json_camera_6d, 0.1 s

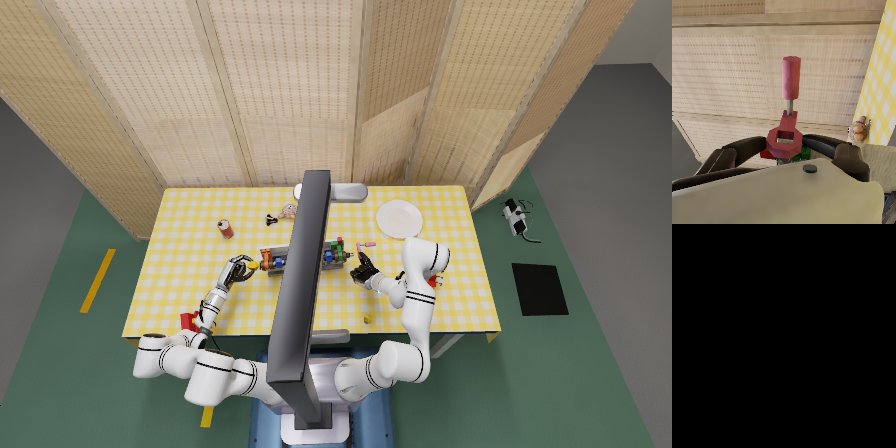R 88 112 1315, -36 -88 33, -6 37 93, 32, tips -7 74 133, -6 127 140, -14 89 85, -32 88 81, -51 93 79. L -296 153 1287, 95 -28 -11, -19 -85 49, 25, tips 13 73 133, 16 121 140, 20 86 84, 37 87 77, 56 94 73. Camera 1365, 1 -53 -85
{"right": {"position": [0.088, 0.112, 1.315], "rotation": [0.933, -0.308, 0.188, -0.064, 0.371, 0.926], "gripper": 0.032, "thumb": [-0.007, 0.074, 0.133], "index": [-0.006, 0.127, 0.140], "middle": [-0.014, 0.089, 0.085], "ring": [-0.032, 0.088, 0.081], "little": [-0.051, 0.093, 0.079]}, "left": {"position": [-0.296, 0.153, 1.287], "rotation": [0.232, 0.449, 0.863, -0.188, -0.850, 0.493], "gripper": 0.025, "thumb": [0.013, 0.073, 0.133], "index": [0.016, 0.121, 0.140], "middle": [0.020, 0.086, 0.084], "ring": [0.037, 0.087, 0.077], "little": [0.056, 0.094, 0.073]}}

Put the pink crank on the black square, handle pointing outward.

{"right": {"position": [0.081, 0.113, 1.314], "rotation": [0.926, -0.337, 0.171, -0.033, 0.378, 0.925], "gripper": 0.000, "thumb": [-0.007, 0.073, 0.133], "index": [-0.006, 0.127, 0.140], "middle": [-0.014, 0.089, 0.085], "ring": [-0.032, 0.088, 0.081], "little": [-0.051, 0.093, 0.079]}, "left": {"position": [-0.296, 0.153, 1.287], "rotation": [0.233, 0.450, 0.862, -0.189, -0.849, 0.493], "gripper": 0.000, "thumb": [0.013, 0.072, 0.133], "index": [0.016, 0.120, 0.140], "middle": [0.020, 0.086, 0.084], "ring": [0.037, 0.087, 0.077], "little": [0.056, 0.094, 0.073]}}
